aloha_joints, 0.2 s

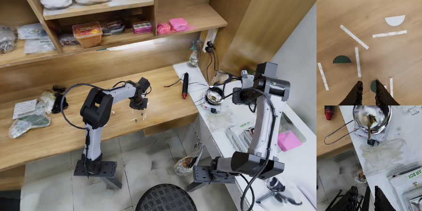R joints -14 77 99 -85 -7 -11, 271 -355 322, 47 1 -89, -2 -100 -3, 20. L joints -28 118 85 -48 0 -24, 370 109 41, 14 -7 -99, -10 -99 6, 16. Camera -176 -2 917, 55 0 -84, 4 -100 3
[-0.497, 2.063, 1.487, -0.834, -0.006, -0.414, 0.17, -0.250, 1.339, 1.728, -1.487, -0.121, -0.198, 0.21]

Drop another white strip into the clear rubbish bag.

[-0.446, 2.055, 1.493, -0.912, -0.005, -0.452, 0.18, -0.250, 1.339, 1.728, -1.487, -0.121, -0.198, 0.21]
